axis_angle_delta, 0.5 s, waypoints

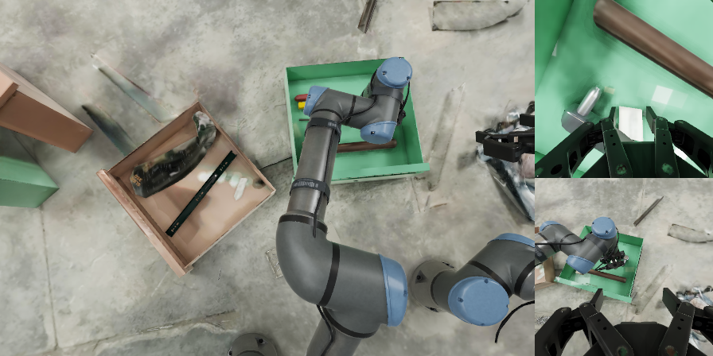R 372 -363 433, 51 0 -86, 0 -100 1, 87. L 569 -284 19, -3 0 -100, -29 96 1, 48. Camera 360 113 1027, 13 -5 -99, -36 -93 0

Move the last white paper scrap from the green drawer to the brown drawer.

left position: 0.0 0.0 0.5; rotation: -0.14 -0.89 -0.44 0.1; gripper: 0.0
